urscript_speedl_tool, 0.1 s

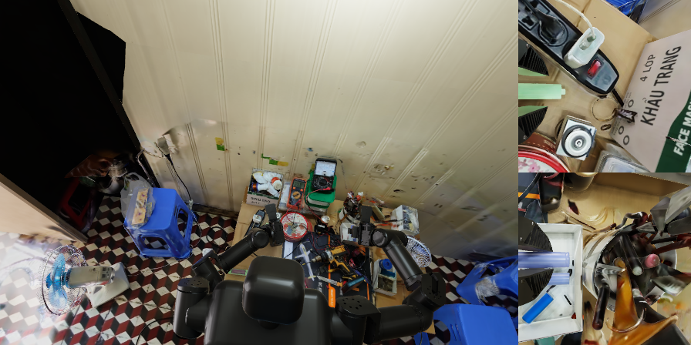R 512 1341 524, 5 91 41, 99 0 -14, 18. L 87 1382 562, -10 88 46, 98 0 22, 33. Camera 1435, 2 84 55, 100 -3 0

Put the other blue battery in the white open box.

speedl(in_tool([-0.023, -0.006, 0.060, 0.00, 0.00, 0.00]), a=5) # right
rq_move(255) # right
speedl(in_tool([-0.008, 0.003, 0.039, 0.00, 0.00, 0.00]), a=5) # left
rq_move(166) # left
